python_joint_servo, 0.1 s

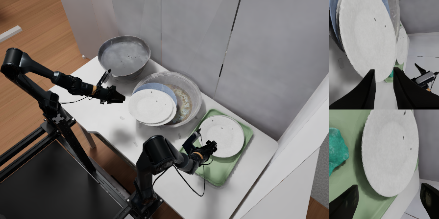R joints -25 94 -23 -36 -32 -62, 339 -376 98, 77 0 -64, 63 -19 75, 77. L joints -41 73 -21 9 -18 -87, 240 77 189, 60 -61 -51, 25 -46 85, 21. Camera -173 -561 1198, 42 37 -83, 66 -75 0
right.servo_j([-0.428, 1.644, -0.402, -0.623, -0.563, -1.090])
right.gripper.move(0.077)
left.servo_j([-0.719, 1.278, -0.358, 0.155, -0.310, -1.525])
left.gripper.move(0.021)

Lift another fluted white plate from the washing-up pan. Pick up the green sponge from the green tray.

right.servo_j([-0.305, 1.585, -0.456, -0.500, -0.287, -0.922])
right.gripper.move(0.078)
left.servo_j([-0.623, 1.356, -0.245, 0.254, -0.566, -1.667])
left.gripper.move(0.020)
